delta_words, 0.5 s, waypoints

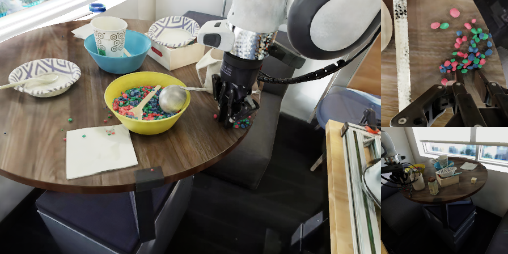R 118 366 437, 0 100 0, 47 1 -88, 20. Camera 382, 7 67 74, 100 -10 0

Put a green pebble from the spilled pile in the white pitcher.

R right 1 down 1 away 1 tipaway 0 open 1
